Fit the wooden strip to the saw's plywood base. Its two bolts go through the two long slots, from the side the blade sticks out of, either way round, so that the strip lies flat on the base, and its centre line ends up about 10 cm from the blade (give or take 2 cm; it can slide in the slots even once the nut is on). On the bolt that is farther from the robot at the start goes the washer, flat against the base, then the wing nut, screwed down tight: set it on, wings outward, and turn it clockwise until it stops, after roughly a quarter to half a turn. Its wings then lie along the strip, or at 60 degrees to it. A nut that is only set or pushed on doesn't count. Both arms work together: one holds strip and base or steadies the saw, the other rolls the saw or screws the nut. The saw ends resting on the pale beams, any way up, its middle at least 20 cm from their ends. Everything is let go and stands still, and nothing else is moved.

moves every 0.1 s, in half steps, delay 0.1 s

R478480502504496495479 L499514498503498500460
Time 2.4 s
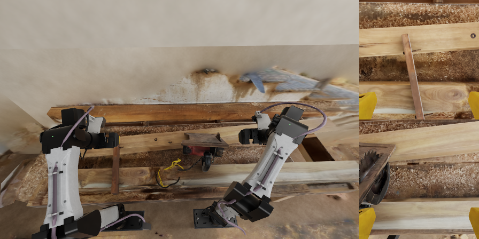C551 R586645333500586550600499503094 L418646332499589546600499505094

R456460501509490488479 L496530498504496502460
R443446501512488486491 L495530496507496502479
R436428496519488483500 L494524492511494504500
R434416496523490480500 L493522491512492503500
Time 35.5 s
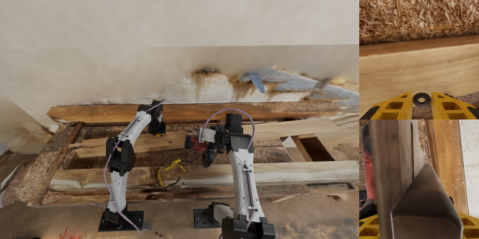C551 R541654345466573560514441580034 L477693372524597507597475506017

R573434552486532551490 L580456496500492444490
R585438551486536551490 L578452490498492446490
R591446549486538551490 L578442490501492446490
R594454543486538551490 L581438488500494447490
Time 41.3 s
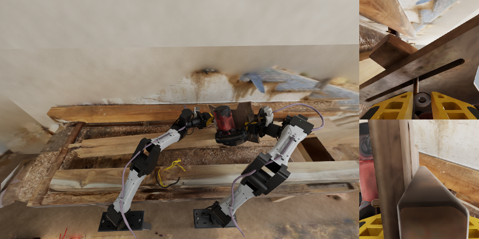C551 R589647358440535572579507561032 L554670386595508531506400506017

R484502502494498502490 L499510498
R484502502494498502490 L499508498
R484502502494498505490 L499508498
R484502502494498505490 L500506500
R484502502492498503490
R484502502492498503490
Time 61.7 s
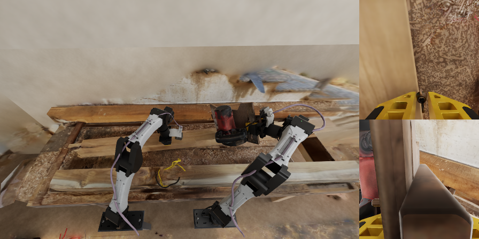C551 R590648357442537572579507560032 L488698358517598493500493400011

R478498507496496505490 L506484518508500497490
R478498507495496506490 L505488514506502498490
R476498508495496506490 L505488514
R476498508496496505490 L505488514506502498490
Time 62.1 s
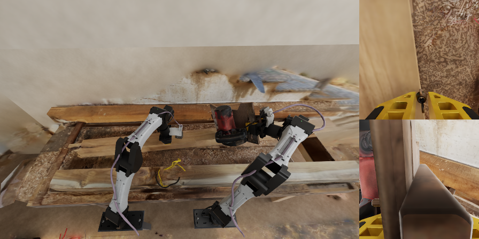C551 R590648357442537572579507560032 L488696359518598493500493400011

R478498507496496505490 L504492512
R478498507495496506490 L502498506
R476498508495496506490 L502500506
R476498508496496505490 L502500506
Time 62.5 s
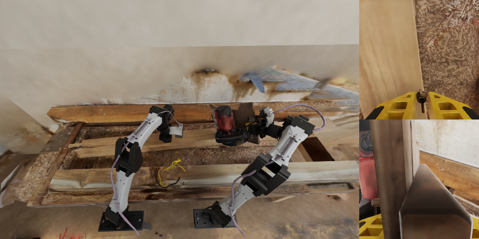C551 R590648357442537572579507560032 L488695359518598495500495400011

R478498507496496505490 L501500504
R478498507495496506490
R476498508495496506490
R476498508496496505490
R478498507496496505490 L511496504494488492490
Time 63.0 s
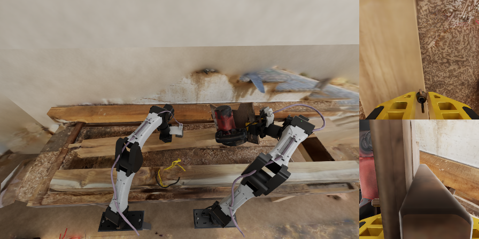C551 R590648357442537572579507560032 L488695360518598495499495400011

R478498507495496506490 L520492507487476483490
R476498508495496506490 L531488504480466475490
R476498508496496505490 L534486502475458471490
R478498507496496505490 L532482503471454469490
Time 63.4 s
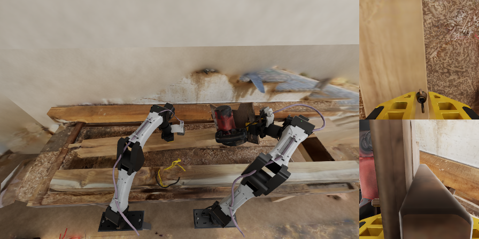C551 R590648357442537572579507560032 L493694362526596494506492400011

R478498507495496506490 L532482506470452468490
R478498507495496506490 L532482503470452468490
R476498508496496505490 L536480505470452468490
R476498508496496505490 L536482500467454467490
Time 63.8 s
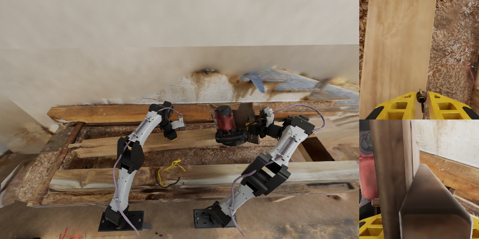C551 R590648357442537572579507560032 L498692364542590492524481405011

R478498507495496506490 L533484497464454467490
R478498507495496506490 L529486495462454467490
R476498508496496505490 L527480492463454468490
R478498507496496505490 L528466491464454467490
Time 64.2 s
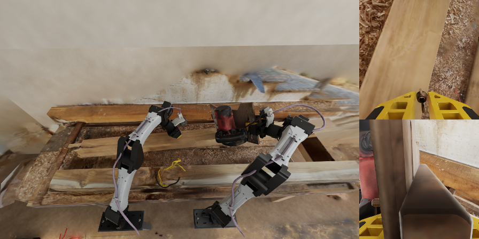C551 R590648357442537572579507560032 L505692367557582493539465414011

R478498507495496506490 L527452489464454467490
R478498507495496506490 L527438489466454466490
R476498508496496505490 L529436488466454466490
R479498509496496505490 L527442486463456465490
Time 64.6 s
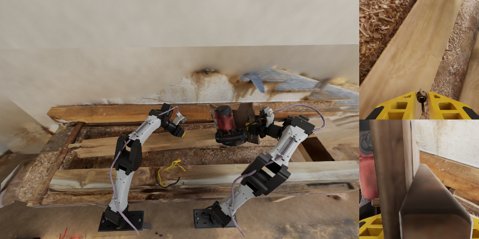C551 R590648357442537572579507560032 L511691370571571499549450428011

R478498507495496506490 L528448484462456467490
R476498508496496505490 L528454484458458469490
R478498507496496505490 L530456480458458469490
R478498507495496506490 L533456480458460469490
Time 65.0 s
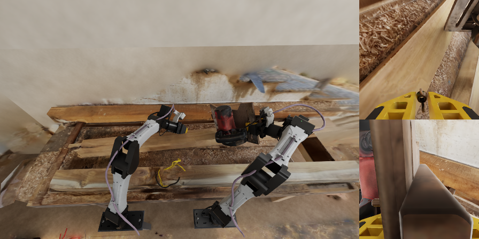C551 R590648357442537572579507560032 L515687374581557510552435445011

R476498508495496506490 L533456480457460467490
R478498507496496505490 L531458484456458469490
R478498507496496505490 L527462486457458470490
R478498507495496506490 L527464492458456472490
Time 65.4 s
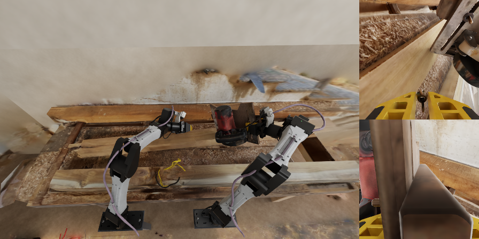C551 R590648357442537572579507560032 L523683375588544519548420463011

R476498508495496506490 L525464496460454471490
R478498507496496505490 L524464499460454471490
R478498507496496505490 L522464503461454472490
R476498508495496506490 L523464507462452471490
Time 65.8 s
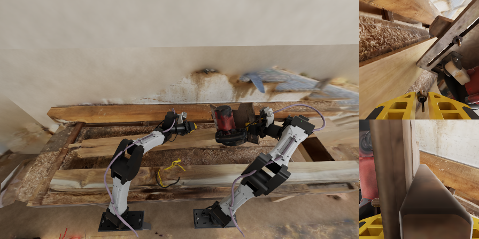C551 R590648357442537572579507560032 L529681376589533530539409484011

R476498508495496506490 L523464510465452471490
R478498507495496506490 L521470511464452470490
R478498507495496506490 L520476513466450468490
R476498508496496505490 L519482518467450470490
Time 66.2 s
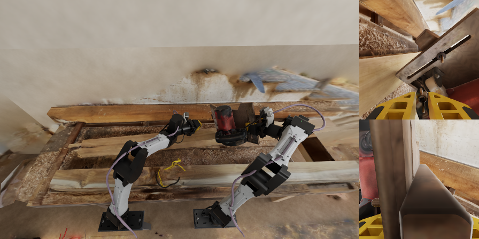C551 R590648357442537572579507560032 L536675377587524543526403502011

R479498509496496505490 L520492520465450471490
R478498507495496506490 L521494524467450470490
R478498507495496506490 L524488532468450469490
R478498507496496505490 L526482533473450468490
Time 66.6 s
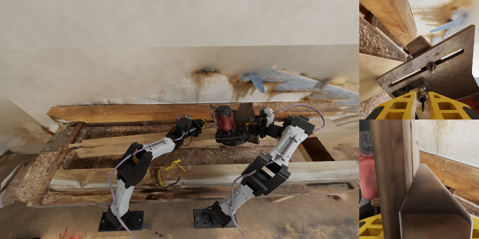C551 R590648357442537572579507560032 L542673378579520557511403520011

R479498509496496505490 L522478531476454468490
R478498507496496505490 L510486525480464477490
R476498508496496505490 L506496521483472485490
R476498508495496506490 L506498521489478489490
